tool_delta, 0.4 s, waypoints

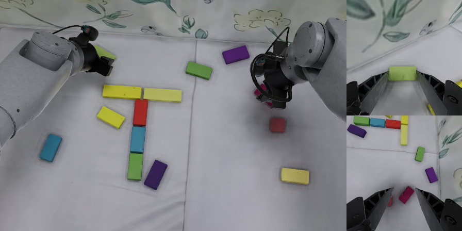R 188 993 414, -30 95 12, 7 -11 99, 48. L -178 1084 529, 29 84 46, 85 0 -53, 59. Camera 1097, 0 94 33, 100 0 0

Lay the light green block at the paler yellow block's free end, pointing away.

R500500500500500500501 L523533475492500517459
